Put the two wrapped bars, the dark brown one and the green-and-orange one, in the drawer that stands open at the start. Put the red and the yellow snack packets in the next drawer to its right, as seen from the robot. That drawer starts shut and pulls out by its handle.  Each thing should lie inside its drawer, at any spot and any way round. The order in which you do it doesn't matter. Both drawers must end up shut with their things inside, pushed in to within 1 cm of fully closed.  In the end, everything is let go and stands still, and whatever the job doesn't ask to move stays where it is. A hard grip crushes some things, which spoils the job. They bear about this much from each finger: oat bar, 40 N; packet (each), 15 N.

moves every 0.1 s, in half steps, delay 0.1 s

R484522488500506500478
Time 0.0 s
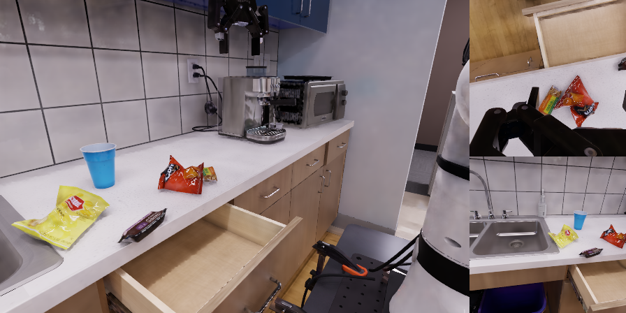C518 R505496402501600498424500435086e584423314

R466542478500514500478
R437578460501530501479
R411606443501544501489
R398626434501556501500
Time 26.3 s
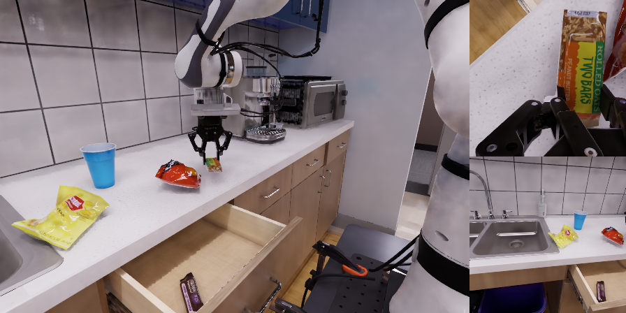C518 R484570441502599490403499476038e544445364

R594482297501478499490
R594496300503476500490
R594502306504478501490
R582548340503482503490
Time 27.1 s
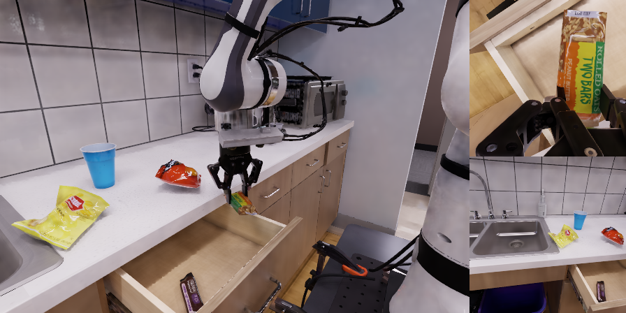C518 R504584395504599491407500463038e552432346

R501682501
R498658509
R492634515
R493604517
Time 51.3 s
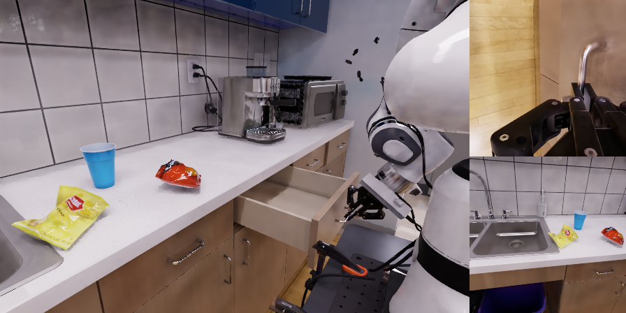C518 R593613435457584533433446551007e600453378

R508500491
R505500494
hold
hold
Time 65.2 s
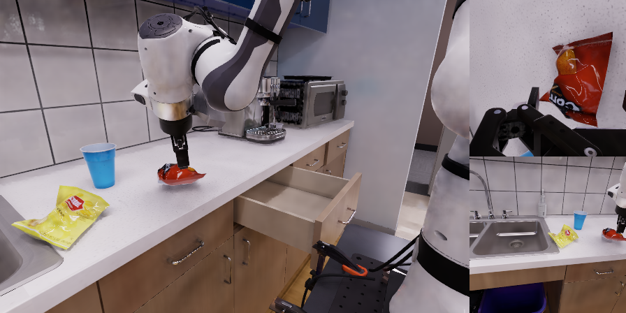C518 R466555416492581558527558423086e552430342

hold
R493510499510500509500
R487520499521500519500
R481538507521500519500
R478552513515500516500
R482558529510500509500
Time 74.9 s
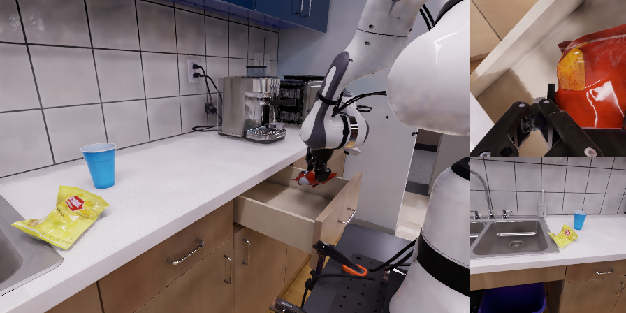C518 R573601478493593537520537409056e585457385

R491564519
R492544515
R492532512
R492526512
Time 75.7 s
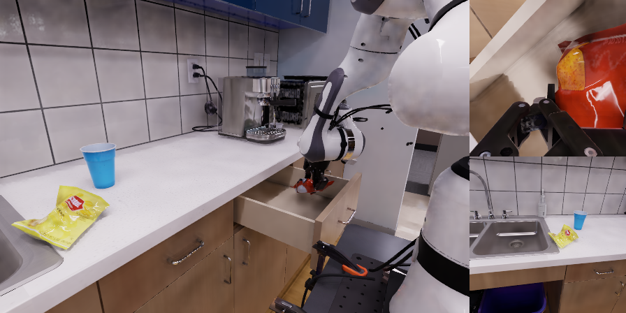C518 R573608480493593537521538410056e584464389

R497512503
hold
hold
R503496497
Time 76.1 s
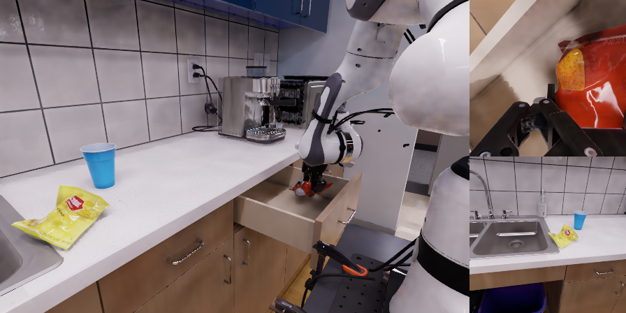C518 R572610481494593537520538410056e583465390

R501496496
R501496496
R501496496
R501496496
R501496496
R501496496
R501496496
R501496496
R501496496
R501496496
R498498496
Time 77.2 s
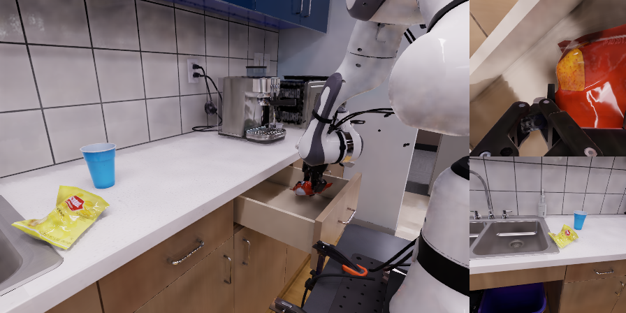C518 R573609481494593537520537409056e583465390

R498498496
R498500496
R498500496
R498500496
R497498497501500501531
R497498500501500501531
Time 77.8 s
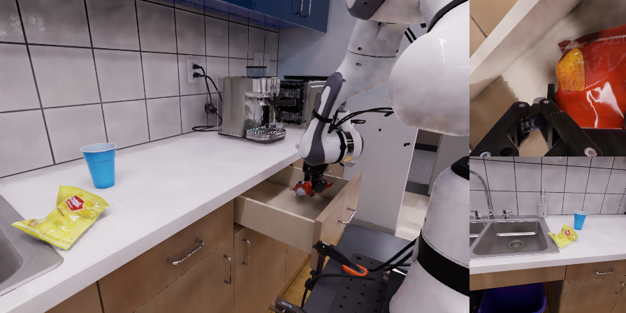C518 R573609480494593536520537409058e583465390

R497496500501500501529
R499498501501500501520
R499498501501500501511
hold
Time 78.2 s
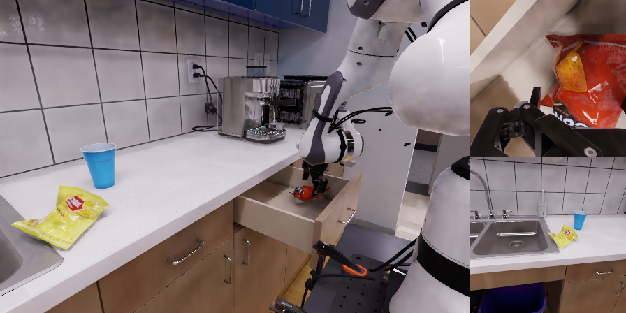C518 R573609480494593536520537409087e583465390

hold
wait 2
R502472491
R504444480
R505404473499506501500
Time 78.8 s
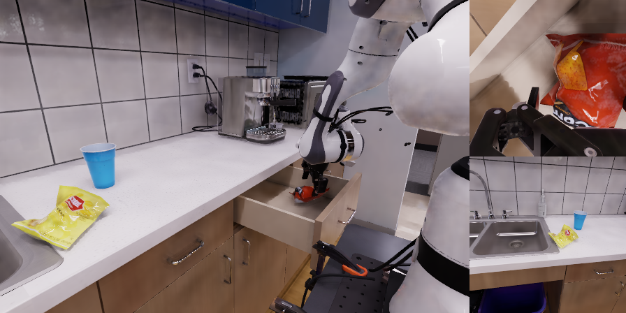C518 R572607479493593537520537409087e584462388

R506374466497512503500
R505342467489536512500
R504322469480558520500
R485320463476576524460
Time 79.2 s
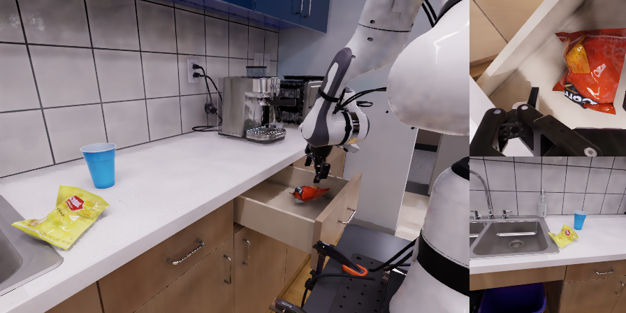C518 R573588478493593536506536407087e584450378

R463326454476582527460
R415364430480570522460
R374398410484558518460
R345440395487548512460
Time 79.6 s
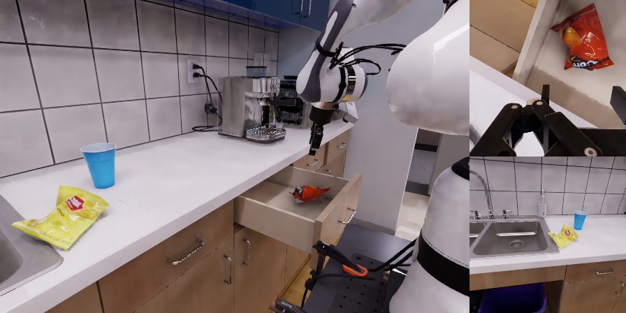C518 R565565472495595530470527408057e579436363

R337468388488546511460
R342482389488546508460
R349486393489546506461
R354486400489548506470
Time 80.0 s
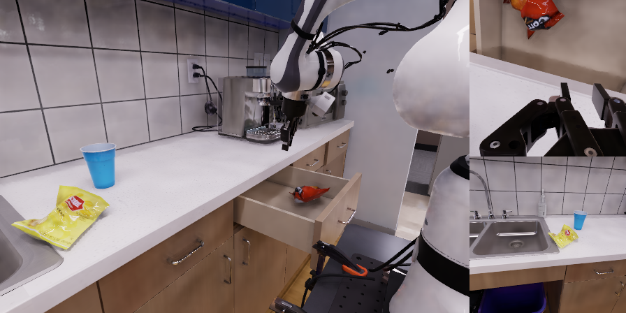C518 R539561456495597525450519416021e570430352

R354484403489550506479
R353484407489552506489
R350482407489552506500
R347484407489554506500
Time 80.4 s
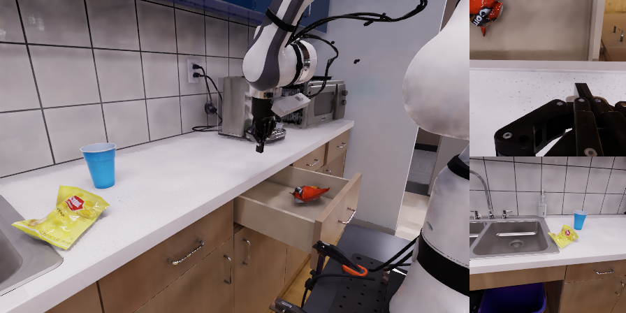C518 R515560441497598521430513429000e564428346

R343484409489554506500
R339482414488554505500
R336482417488554505500
R332484418488554505500
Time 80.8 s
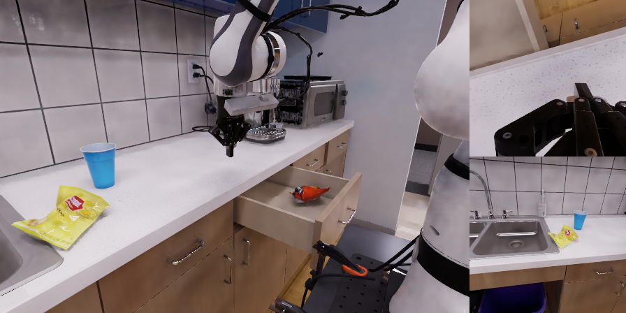C518 R492557425498599516414506450000e559428343

R328490420486554507500
R324496419485554508500
R319502418485554508500
R316504415483554507500
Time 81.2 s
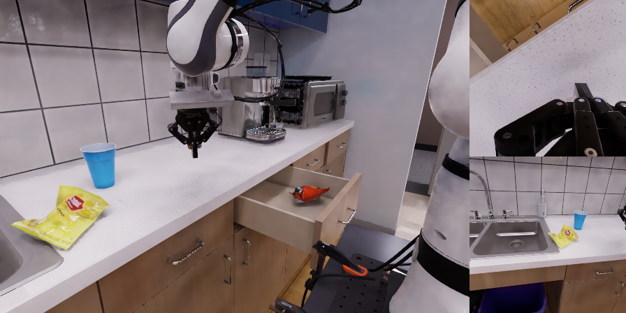C518 R469554411497599514404501473000e553430342

R313504412482552508500
R312504411481550507500
R310504410481548507500
R310504407482546505500
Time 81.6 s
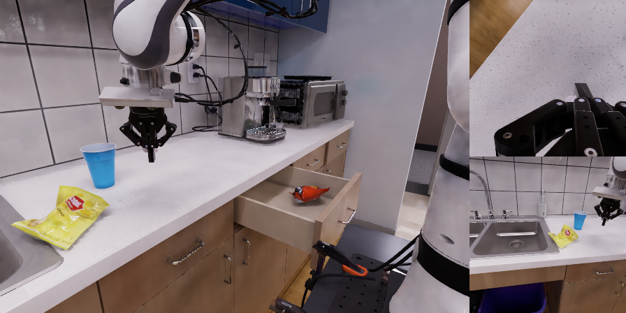C518 R445553397496599510400496497000e543434344

R309506406482544505500
R319508409483538504500
R329510416483534504500
R361512436485526502500
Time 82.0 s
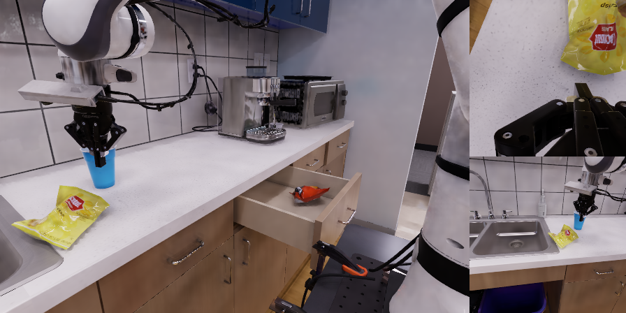C518 R422551384493600507402492515000e532441345

R389514453486520501500
R428514473490514499500
R452514485491510498500
R470512489491506498500
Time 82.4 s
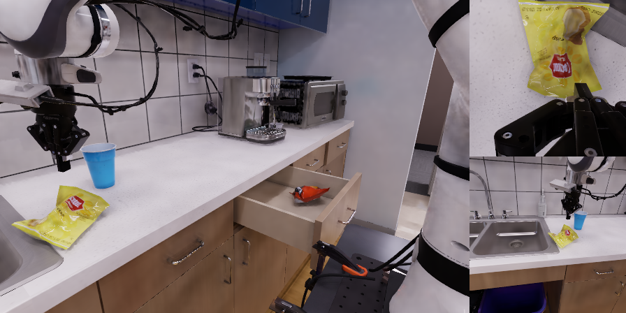C518 R411551379492600505403491523000e525446346

R478512489491504498500
R481510488491504498500
R481510486491504498500
R482510487
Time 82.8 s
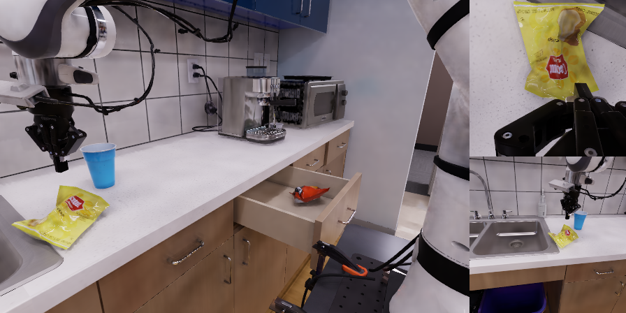C518 R410552379493600503403493525000e523448346

R484506491
R490504496
R496500502
R502496504
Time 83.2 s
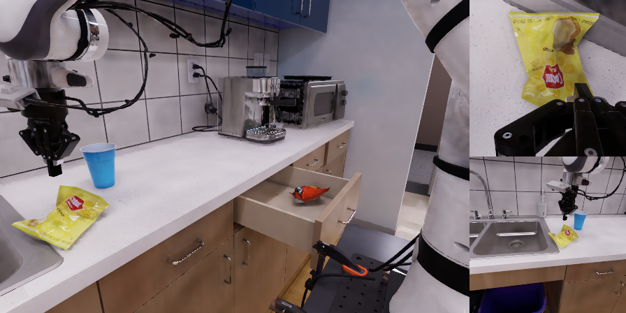C518 R407553377494600501404493526000e521450346

R504496504
R504496501
R506498500
R504498498
R504498498
R504498498
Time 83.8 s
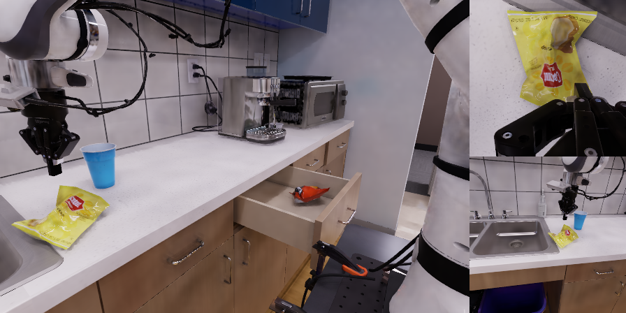C518 R407553378493600501404493526000e521450346

R504498498
R504498498
R504498498
R504498498
R506498500
R506498500
R506498500
R504500498
